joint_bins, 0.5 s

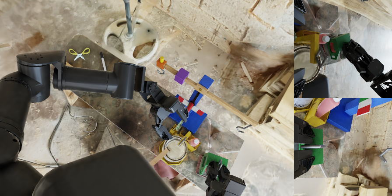R joints 4 -61 52 -117 -55 3 -35, 340 -206 141, 72 20 -66, 25 -97 -1, 12. L joints 134 134 104 -99 27 14 -43, 353 -1 208, -9 -77 -64, -99 11 1, 82. Camera 148 18 995, 29 21 -93, 58 -81 0

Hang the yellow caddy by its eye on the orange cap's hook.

128 128 128 128 128 128 128 0 127 129 127 128 127 129 128 254
